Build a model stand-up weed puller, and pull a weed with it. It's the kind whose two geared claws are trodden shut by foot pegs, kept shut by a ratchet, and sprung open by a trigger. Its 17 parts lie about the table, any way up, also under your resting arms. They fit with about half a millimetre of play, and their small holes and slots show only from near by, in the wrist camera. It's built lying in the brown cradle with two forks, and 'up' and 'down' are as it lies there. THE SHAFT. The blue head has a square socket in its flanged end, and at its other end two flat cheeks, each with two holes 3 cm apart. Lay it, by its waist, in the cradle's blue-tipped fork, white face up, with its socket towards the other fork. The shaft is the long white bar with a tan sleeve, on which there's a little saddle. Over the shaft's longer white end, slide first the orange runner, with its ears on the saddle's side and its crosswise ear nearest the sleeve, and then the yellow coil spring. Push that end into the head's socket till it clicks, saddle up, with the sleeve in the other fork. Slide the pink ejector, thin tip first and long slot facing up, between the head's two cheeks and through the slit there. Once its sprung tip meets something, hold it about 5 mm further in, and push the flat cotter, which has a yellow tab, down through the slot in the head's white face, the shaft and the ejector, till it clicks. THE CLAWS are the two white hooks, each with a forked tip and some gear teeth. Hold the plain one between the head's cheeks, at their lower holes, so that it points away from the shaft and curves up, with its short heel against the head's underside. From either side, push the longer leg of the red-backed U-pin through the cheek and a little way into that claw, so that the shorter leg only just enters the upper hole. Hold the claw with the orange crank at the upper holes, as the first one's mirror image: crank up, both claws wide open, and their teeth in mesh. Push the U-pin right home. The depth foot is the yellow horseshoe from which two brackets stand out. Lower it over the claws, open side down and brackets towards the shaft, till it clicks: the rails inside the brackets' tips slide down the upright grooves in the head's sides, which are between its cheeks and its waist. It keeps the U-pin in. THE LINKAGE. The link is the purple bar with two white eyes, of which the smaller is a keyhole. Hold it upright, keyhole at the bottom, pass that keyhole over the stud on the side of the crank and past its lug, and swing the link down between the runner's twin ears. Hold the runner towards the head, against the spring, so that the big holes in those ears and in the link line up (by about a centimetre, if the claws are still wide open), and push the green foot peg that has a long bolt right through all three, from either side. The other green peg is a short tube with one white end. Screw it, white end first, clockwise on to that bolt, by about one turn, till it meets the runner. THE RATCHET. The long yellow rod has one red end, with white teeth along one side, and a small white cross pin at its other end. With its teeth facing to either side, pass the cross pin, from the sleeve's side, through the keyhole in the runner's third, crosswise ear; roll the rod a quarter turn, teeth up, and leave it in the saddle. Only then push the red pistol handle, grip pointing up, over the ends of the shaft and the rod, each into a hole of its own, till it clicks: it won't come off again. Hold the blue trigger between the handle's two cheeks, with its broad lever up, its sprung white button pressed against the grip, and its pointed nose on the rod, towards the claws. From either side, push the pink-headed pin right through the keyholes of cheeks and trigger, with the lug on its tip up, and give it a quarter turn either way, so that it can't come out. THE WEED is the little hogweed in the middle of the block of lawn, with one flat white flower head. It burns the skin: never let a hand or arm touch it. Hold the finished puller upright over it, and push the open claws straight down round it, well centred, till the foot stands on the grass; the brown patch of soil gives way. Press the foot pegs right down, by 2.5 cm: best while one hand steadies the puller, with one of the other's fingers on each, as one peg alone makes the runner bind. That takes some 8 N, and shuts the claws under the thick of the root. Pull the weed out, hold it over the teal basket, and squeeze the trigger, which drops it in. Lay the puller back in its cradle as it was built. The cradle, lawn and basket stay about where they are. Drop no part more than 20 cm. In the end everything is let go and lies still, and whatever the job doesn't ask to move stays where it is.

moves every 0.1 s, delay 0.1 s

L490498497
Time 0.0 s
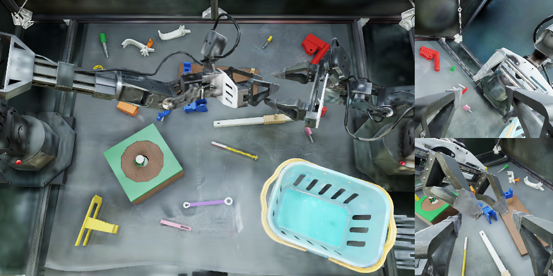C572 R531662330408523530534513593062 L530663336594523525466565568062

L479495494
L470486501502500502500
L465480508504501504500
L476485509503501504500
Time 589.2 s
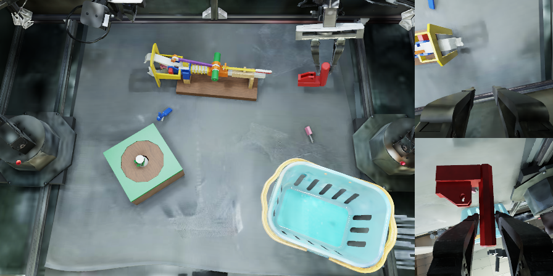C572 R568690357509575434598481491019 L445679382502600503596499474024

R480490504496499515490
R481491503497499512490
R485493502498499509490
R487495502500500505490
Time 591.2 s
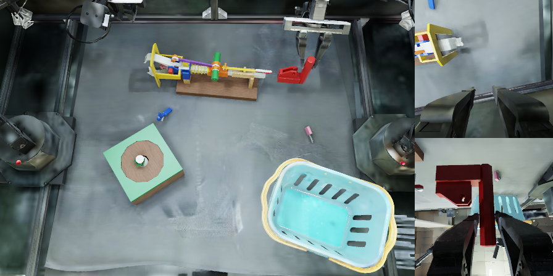C572 R557688359496570429600499493019 L445679382502600503596499474024

R499497500
R499497500
R499498500
R499497500
R499498500
R499498500
R499498500
R499498500
R499498500
R499498500
R500498500
R500498500
R500498500
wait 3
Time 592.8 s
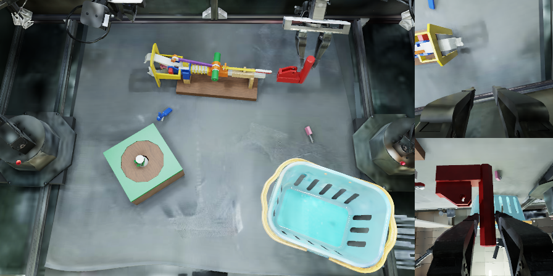C572 R557687359495571429600500493019 L445679382502600503596499474024

hold
R498502500
R496503501501500500490
R495503502
R494505502
R494505501501501499490
R495505501
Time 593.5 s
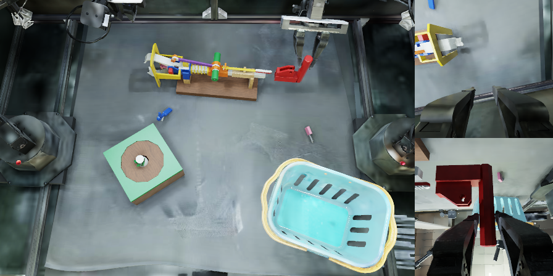C572 R555687359495572431600500493019 L445679382502600503596499474024

R495504501
R495504501
R497505501
R499505501
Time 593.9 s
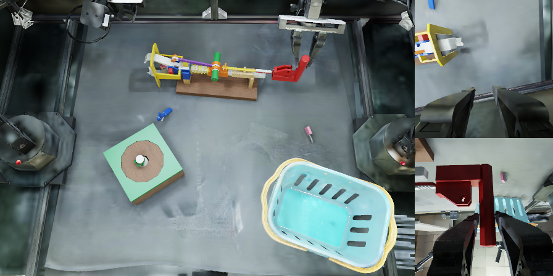C572 R554687359495573432600500493019 L445679382502600503596499474024

R500505501
R500505501
R500505501
R500505501
R500504501
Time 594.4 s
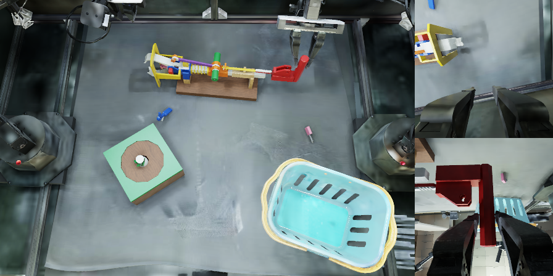C572 R553687360495573432600500493019 L445679382502600503596499474024

R500503500
R500503500
R500503500
R500503500
R500503500
R501503500
R500502500
R500502500
R501502500
R501502500
R501502500
R501502500
R500502500
R500502500
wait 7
R499499500
R497499499
R496500500
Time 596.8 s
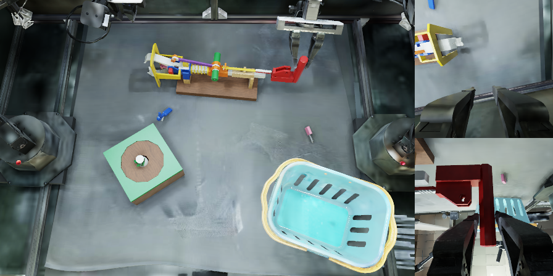C572 R553688360495572431600499492019 L445679382502600503596499474024

R494500500
R494500500
R494499500
R494499500
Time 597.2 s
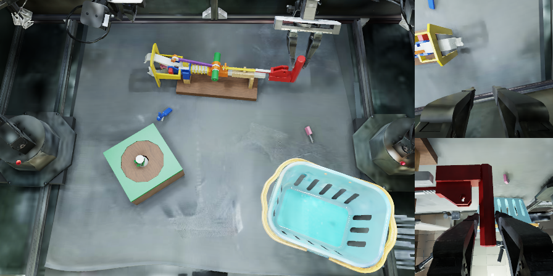C572 R552688360495572431600499492019 L445679382502600503596499474024

R494499499
R494499499
R494499499
R494499500
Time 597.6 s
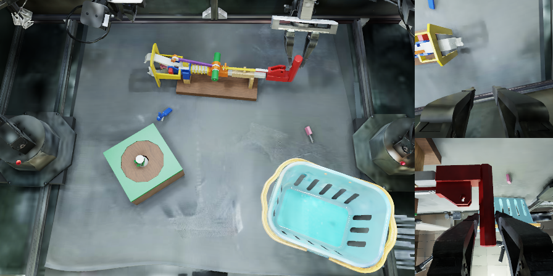C572 R550688360495572431600499492019 L445679382502600503596499474024

R494500499
R494500499
R493499499
R492499500
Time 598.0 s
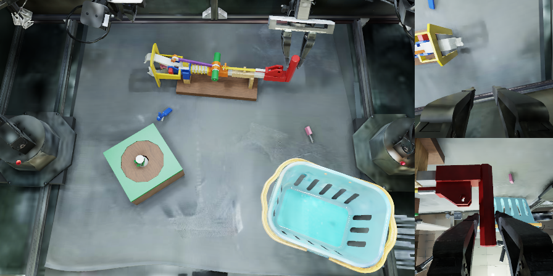C572 R548688360495572431600499492019 L445679382502600503596499474024

R492499500
R492499500
R492499500
R493499500
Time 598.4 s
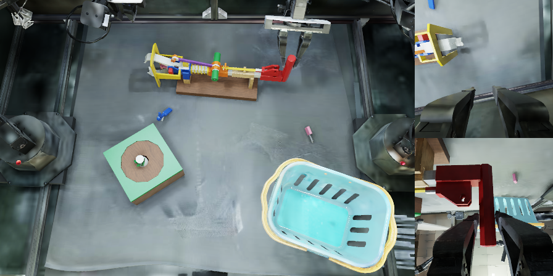C572 R546688360495572431600499492019 L445679382502600503596499474024

R494499500
R496499499
R497499499
R498499499
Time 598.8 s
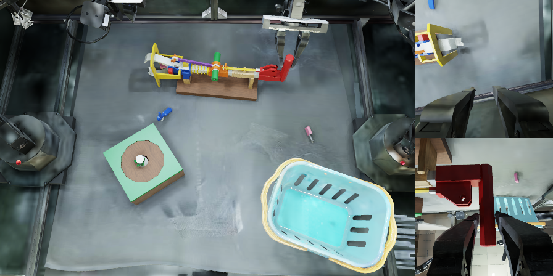C572 R545688360495572431600499492019 L445679382502600503596499474024

R498499499
R498499499
R498499499
R498499499
R498499499
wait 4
R498499501
R497499501
R496500500499500501490
R495500499
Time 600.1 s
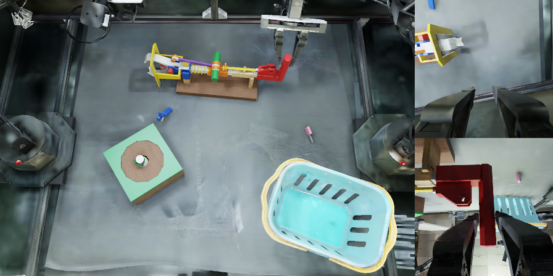C572 R544688361495572431600500492019 L445679382502600503596499474024

R494499499499500501490
R493498498499500502490
R491498497499500503490
R489497496499500504490
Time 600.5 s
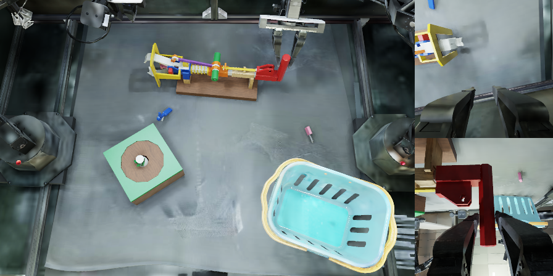C572 R543688361495572430600499492019 L445679382502600503596499474024

R500500500500500500490
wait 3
R501501500
R503501501501500499490
R505502502501499498490
R506502502501499497490
R507502502
R500500500500500500490
hold
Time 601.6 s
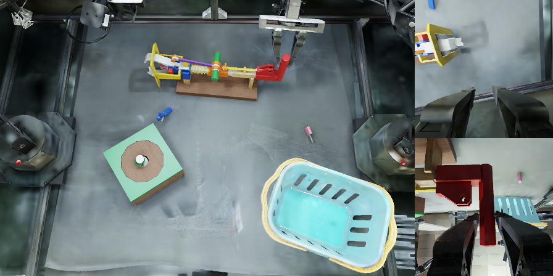C572 R543688361496572431600499493019 L445679382502600503596499474024

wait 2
R501500500500500500518
R501500500500500500518
R501500500500500499515
hold
R502501500
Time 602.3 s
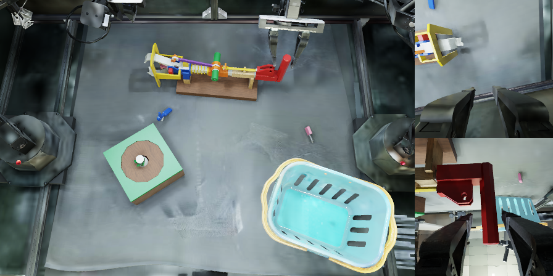C572 R543688361495572431600499492035 L445679382502600503596499474024

R502501501
R502501501
R502501501
R502501501
R503487503
R503472506
R501460509501498501500
R499453510503496504500
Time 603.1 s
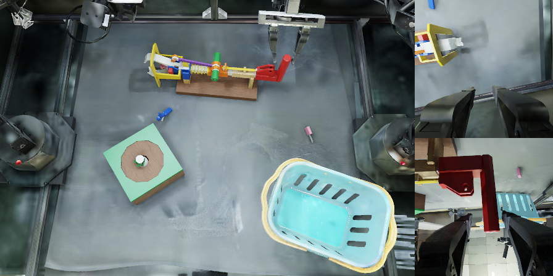C572 R542683361497572430600498493036 L445679382502600503596499474024

R494464507506492508500
R488477503508488512500
R484488499509485514500
R482494496509483514500
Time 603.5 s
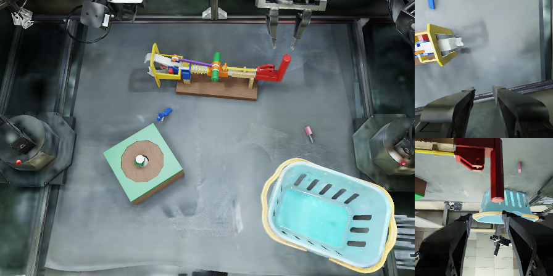C572 R539672363497575434600508504036 L445679382502600503596499474024

R482496496510483513500
R483496497510483513500
R483497497509483513500
R482497497509484513500
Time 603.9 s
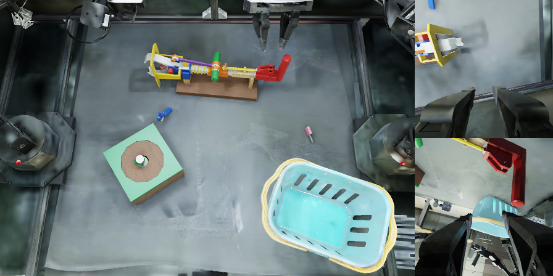C572 R531671361497581441593523527036 L445679382502600503596499474024

R482498496509484513500
R481498496509483513500
R481497495509482513500
R481497495508482512500
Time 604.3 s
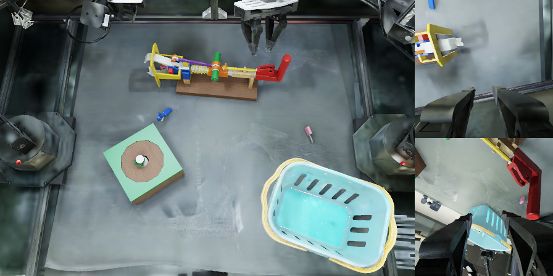C572 R524670359496586448581534549036 L445679382502600503596499474024

R481498494508483512490
R480498495508483512490
R482498495508484511494
R484499495507486509500
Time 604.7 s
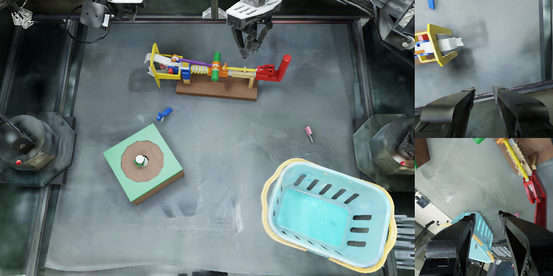C572 R517668355493589455562539568027 L445679382502600503596499474024

R488500496506488507500
R492500500504493505500
R494500501503495504500
R494501501503494504500
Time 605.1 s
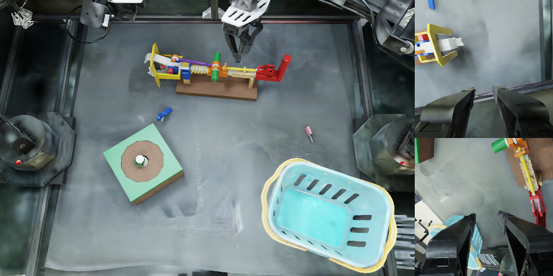C572 R513667353491591459549539578027 L445679382502600503596499474024

R492501499503493504500
R492501499504493504500
R492501499504493505500
R494501500503495503500
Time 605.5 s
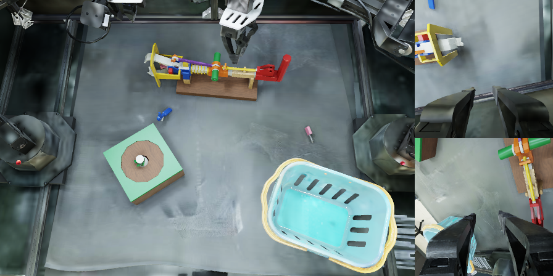C572 R510667352490592461541539582027 L445679382502600503596499474024

R497500501502497502500
R499501502
R500501503
R500501503
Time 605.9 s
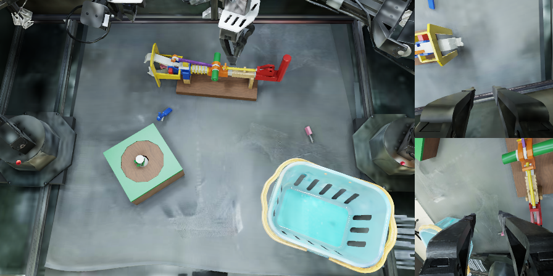C572 R509667351489592462537539584027 L445679382502600503596499474024

R500501503
R500501503
R500501503
R500501502
R500501503
R501501503
R501501503
R500501503
R501501503
R501501503
R501501502
R501501503
R501501503
R501501503
R501501503
R501501502
hold
hold
R501501502
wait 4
R493502498502494503500
R485504496504487507500
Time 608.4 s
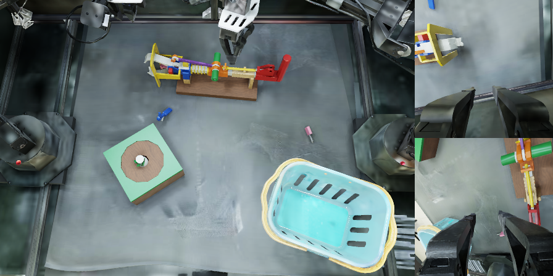C572 R509667352489592463535538585027 L445679382502600503596499474024

R479507494506482509500
R475508492507481510500
R474509492507480510500
R475509492507480510500
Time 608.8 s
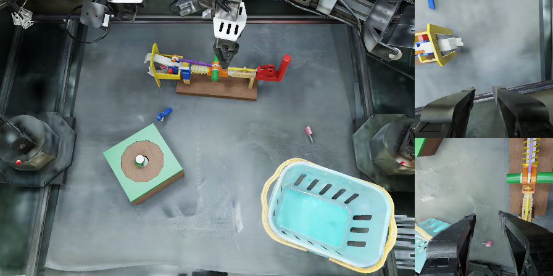C572 R503670350487594467513535593027 L445679382502600503596499474024

R475509492507481510500
R476509492507481510500
R476509491507481509500
R476508490507481509500
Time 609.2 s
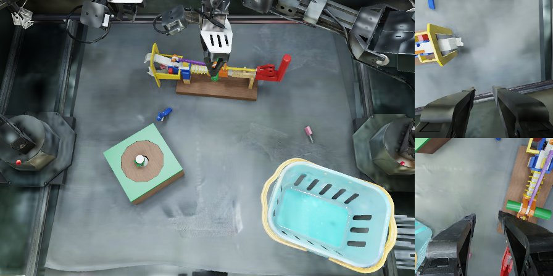C572 R495674347484594471485527595027 L445679382502600503596499474024

R475507490507481509500
R475507489507481510500
R475508489507481510500
R476508488507481509500
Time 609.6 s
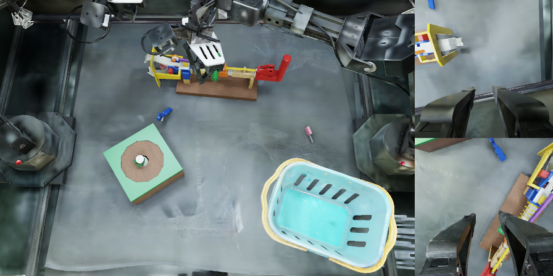C572 R488677343481595475460516590027 L445679382502600503596499474024

R476507487508480509500
R477507487508480509500
R475508486508481509500
R474511485507481509500
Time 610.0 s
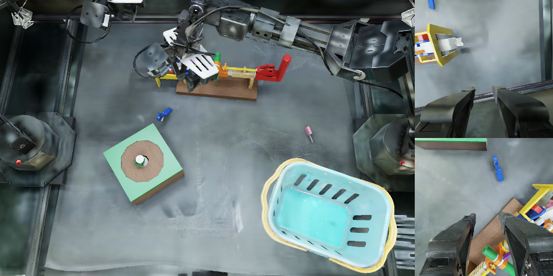C572 R481681339477595478437502578027 L445679382502600503596499474024

R473517486506483507500
R473522487505486505500
R479518490503491504500
R482515493502494503500
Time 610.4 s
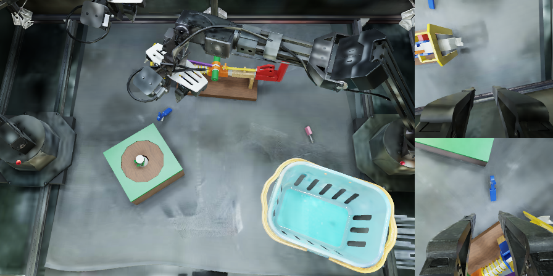C572 R473689335475595480423493563027 L445679382502600503596499474024

R484513494502496503500
R486512495501496502500
R490506495501498502500
R491504495501498502500
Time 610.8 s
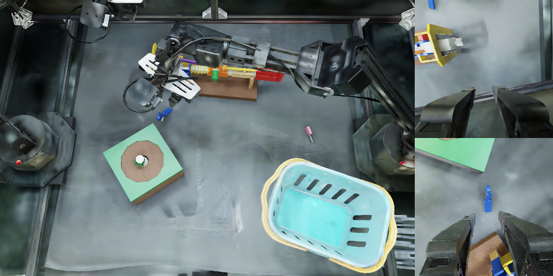C572 R469695334474595480419490558027 L445679382502600503596499474024

R492503496
R492503495500498501500
R492502495500498501500
R492501495501498502500
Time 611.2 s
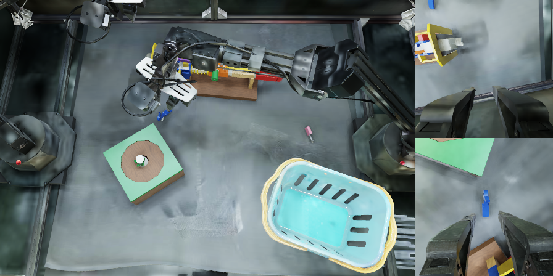C572 R467698333474594480418490557027 L445679382502600503596499474024

R493502495
R492501495501498502500
R494499496
R496497496
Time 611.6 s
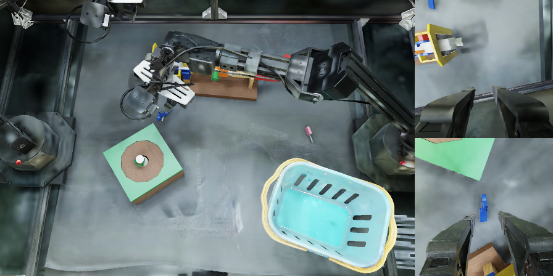C572 R465700333474594480417489555027 L445679382502600503596499474024

R497495497
R497494497
R498495497
R498494497
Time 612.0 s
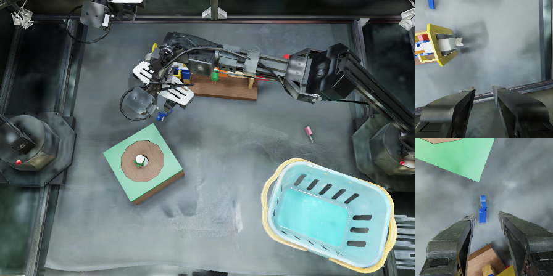C572 R465700333474594480417488555027 L445679382502600503596499474024

R498494497
R498494497
R498494497
R498494497
R498495497
R498495499
R499496500
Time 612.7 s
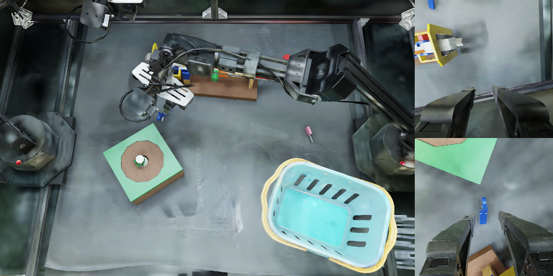C572 R464700332474594480417488554027 L445679382502600503596499474024

R499497501
R499497501
R500497501
R500498501
R500498501
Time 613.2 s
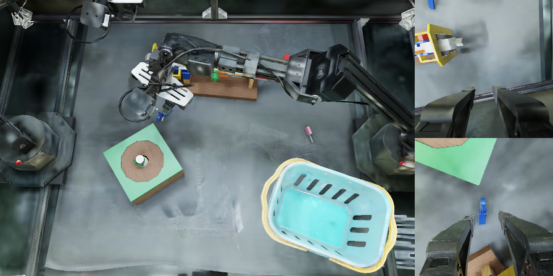C572 R464700332473594480417488554027 L445679382502600503596499474024

R500498501
R500498501
R500498501
R500498501
R500498501
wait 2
R500498501
R500507499499501499500
R500514498
R500515497499500498500
R501519496
R501521495499500497500
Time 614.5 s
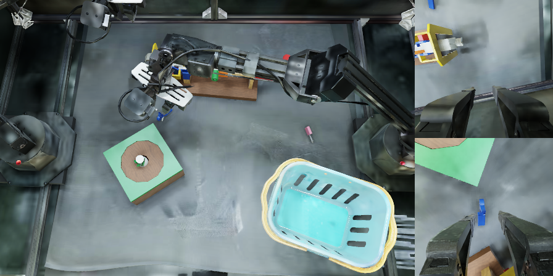C572 R464701332473594480417488555027 L445679382502600503596499474024

R499515495
R499516495
R499516495
R499516495
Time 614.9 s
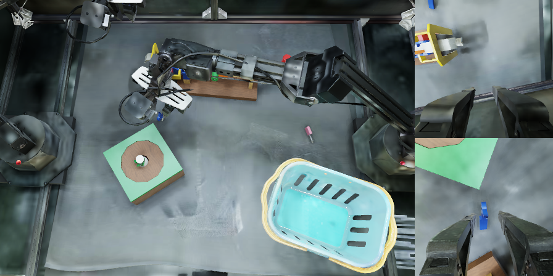C572 R463704331474594480417489555027 L445679382502600503596499474024

R499516495
R499516495
R500517495
R500515496
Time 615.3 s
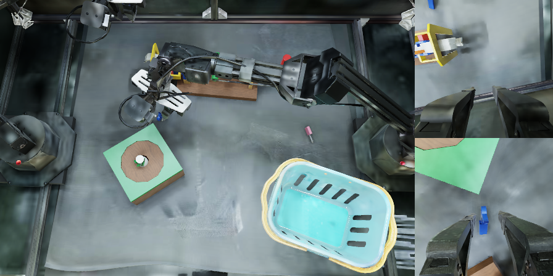C572 R463707331474594480417488555027 L445679382502600503596499474024

R500511495
R501510496
R501508497
R501508497
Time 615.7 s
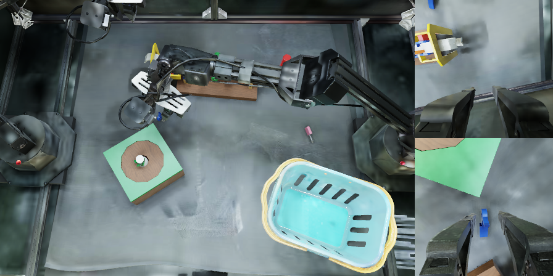C572 R462708330474594480417489555027 L445679382502600503596499474024

R501509497
R501508497
R501509497
R501509497
R501509497
R501508497
R501508497
R501506497
R501505498
R501506498
R501506498
R501505498
R501505498
R501505498
R502505498
R502505498
R502505498
R502505498
R502505498
R502504498
R501504498
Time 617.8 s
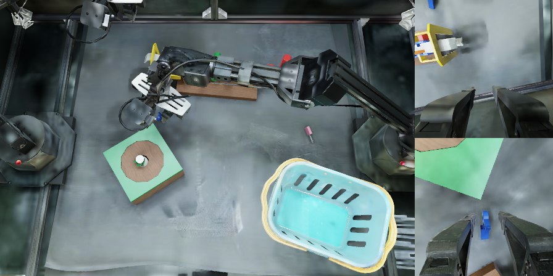C572 R462709330474595480417489555027 L445679382502600503596499474024

R501503500
hold
hold
hold
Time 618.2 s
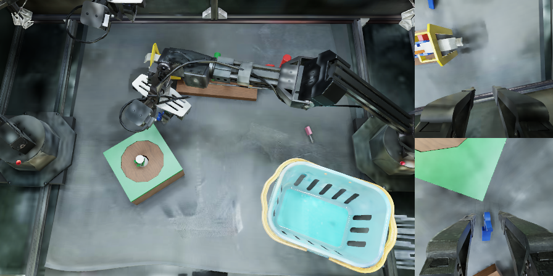C572 R463710329475595480417490555027 L445679382502600503596499474024

R500501501500500500494
R500502501500500500494
R500502501500500500476
R500501501500500500479
R500501501500500500492
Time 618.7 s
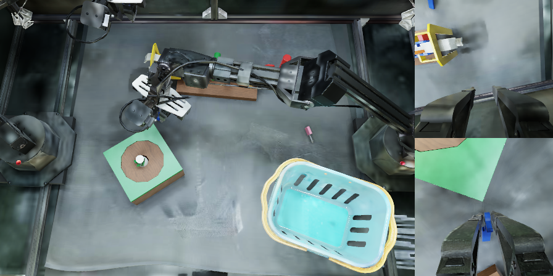C572 R462710329475595480417490555007 L445679382502600503596499474024

R500501501500500500495
R500501501500500500495
R500501501500500500495
hold
R500502501
hold
R501502501
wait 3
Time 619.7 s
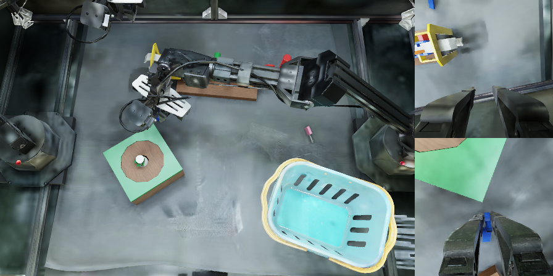C572 R462710329475595480417490555006 L445679382502600503596499474024

hold
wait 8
R503485501 L497495497500500500513
R507471501 L494490494499500500513
R510459500500498501496 L492486492500500500508
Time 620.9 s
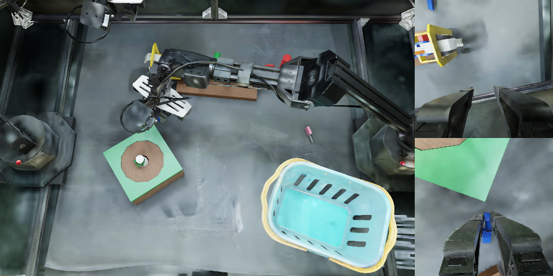C572 R464710329476595479417491555006 L444678382501600502596500474032

R509448501501497503496 L491484492
R507453503501498503496 L493487494
R510461501504492503496 L495492496500477500500
R514466500506486503496 L496495498500454500500
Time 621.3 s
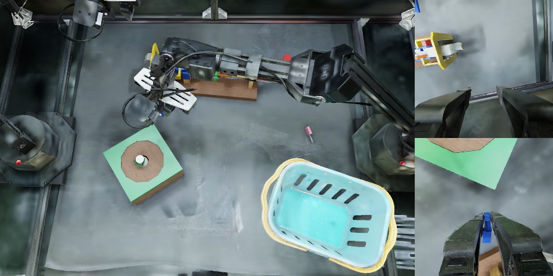C572 R468699328478595479414491550006 L442675380501600502598500478036

R515472498507482503496 L498497498500441500500
R514478496507481503496 L499497499501439500500
R514484493507480502496 L500497499501439499500
R514485490507480502496 L502497500501440499500
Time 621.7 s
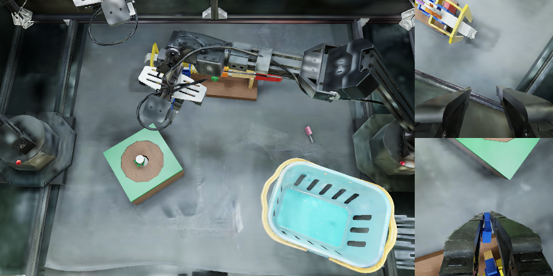C572 R474694329482597482405487530006 L443674380498600502587501550036

R514486490507479502496 L503497500501440499500
R514487490507479502496 L504497500501440499500
R515487491507480502496 L504497500501439499500
R515487492506480502496 L504497501501439499500
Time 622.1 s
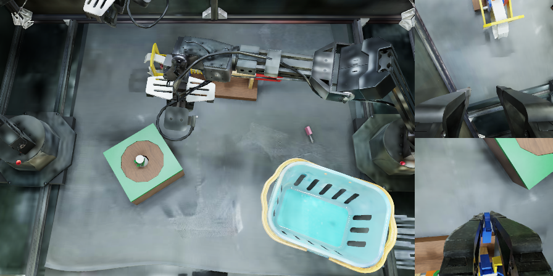C572 R481692326486598486401487503006 L443674382497600500524501597036

R516488492506479502496 L504497501501439499500
R516489493506479501496 L504497501501440499500
R517489493506479501496 L503497502501440499500
R517490492505479500496 L502496502501439499500
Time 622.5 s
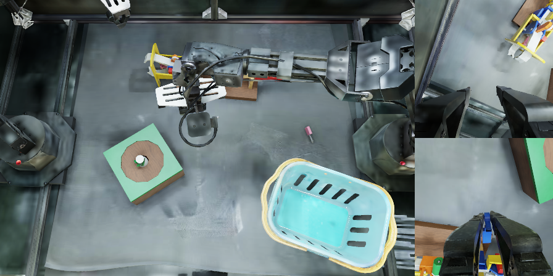C572 R487691325490599490404488476006 L443675383497600497447501585036

R518491492505479500496 L502497503501439500500
R518492493505479500496 L501497504501438500500
R518492493505479500496 L500496505502438500500
R518493494505479499496 L500496505502438499500
